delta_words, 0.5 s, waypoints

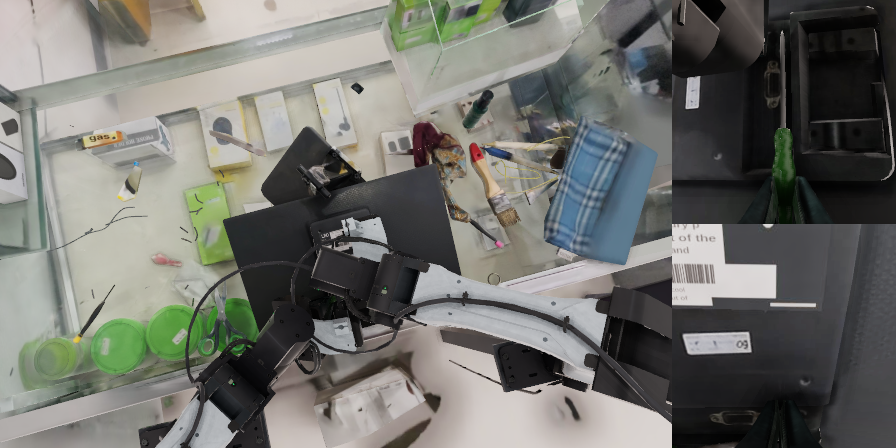R 59 786 63, -4 98 18, 96 -1 27, 4. L -18 782 15, 48 73 48, 24 42 -88, 10. Camera 842, 0 98 19, 100 0 0

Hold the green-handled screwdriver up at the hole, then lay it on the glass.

R close 3 L left 2 away 4 tipaway 1 close 10
